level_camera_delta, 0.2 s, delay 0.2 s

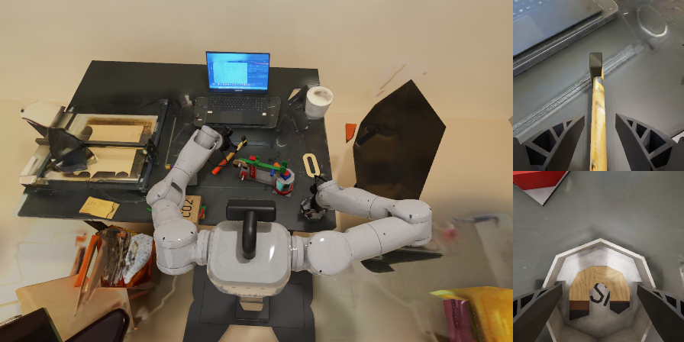R 280 1221 510, -8 97 21, 93 -1 37, 78. L -109 1168 829, 39 81 45, 76 -1 -65, 41. Camera 1261, 1 86 50, 100 -1 0

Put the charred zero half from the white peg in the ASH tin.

R458455510519507503501 L500500500500500500499
